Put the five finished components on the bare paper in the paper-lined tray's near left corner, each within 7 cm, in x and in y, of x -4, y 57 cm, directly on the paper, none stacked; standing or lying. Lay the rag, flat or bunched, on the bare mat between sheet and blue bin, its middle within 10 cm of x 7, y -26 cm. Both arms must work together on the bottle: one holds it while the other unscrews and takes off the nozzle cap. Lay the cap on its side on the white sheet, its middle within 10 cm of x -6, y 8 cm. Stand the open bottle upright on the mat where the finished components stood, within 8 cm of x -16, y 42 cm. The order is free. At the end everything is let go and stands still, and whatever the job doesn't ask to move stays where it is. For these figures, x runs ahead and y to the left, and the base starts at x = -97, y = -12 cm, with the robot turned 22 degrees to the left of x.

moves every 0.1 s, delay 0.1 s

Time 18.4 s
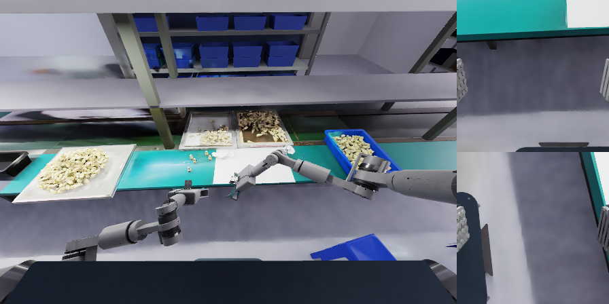C547 R499693356449586507514500599082e605611315 L460669344500579561600500500082e396632274 E500547

B518501501
B518501502
B518502502
B518502501
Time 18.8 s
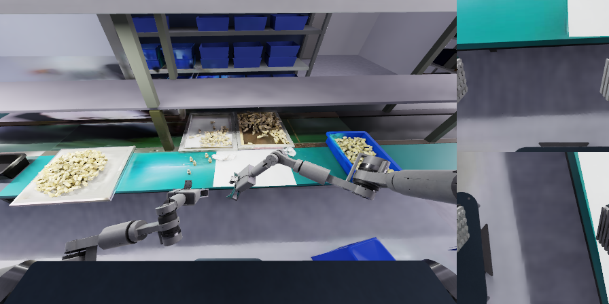C547 R500691354449586507515500599082e604609311 L460667342501579561600500499082e395630274 E500547

B519502501
B519501501
B519501501
B518501501
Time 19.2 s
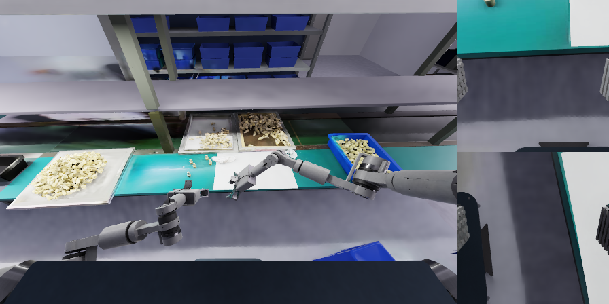C547 R498689352449586508517500599082e602607308 L458665341502579561600500497082e392629274 E500547

B518501501
B518501501
B518501502
B518502502
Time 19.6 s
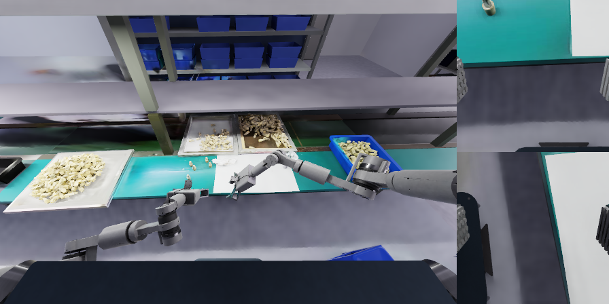C547 R497688352449586507514500599082e602606310 L457664341500579561600500500082e393627272 E500547

B518502501
B518502501
B519501501
B519501501
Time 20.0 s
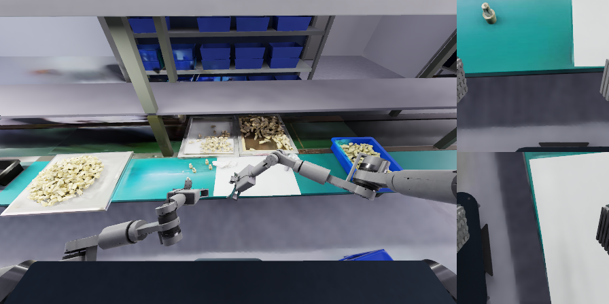C546 R499685356449586507515500599082e604604313 L459661344501579561600500499082e395625275 E500547

B519501501
B518501501
B518501501
B518501501
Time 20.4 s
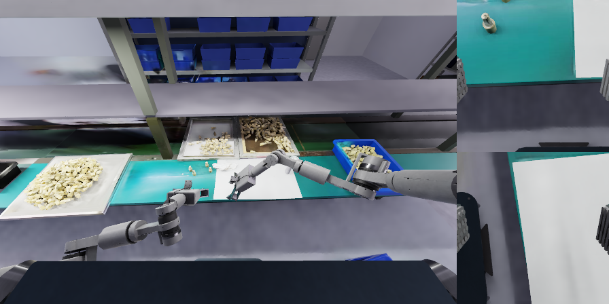C547 R500690352449586507515500599082e605608309 L460666340501579561600500499082e396629271 E500547

B518501501
B519502501
B518502502
B519502502
